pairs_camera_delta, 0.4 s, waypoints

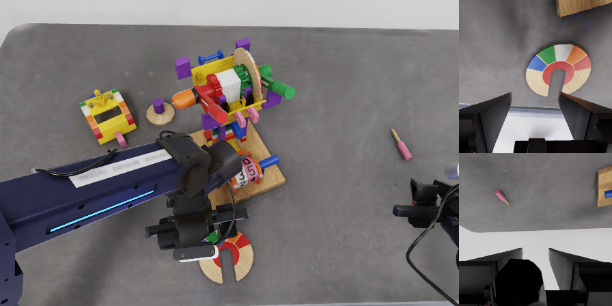R 301 49 524, 0 -41 91, -100 -5 -3, 33. L -50 170 636, 9 70 71, 98 -18 6, 58. Camera 700, 2 -51 -86

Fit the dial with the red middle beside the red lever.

R: position x=+0 y=-1 z=+0 rotation rx=+0.2 ry=-0.1 rz=+0.0 grip=+1 | L: position x=+10 y=+6 z=+17 rotation rx=-0.4 ry=-2.4 rz=+3.6 grip=+1
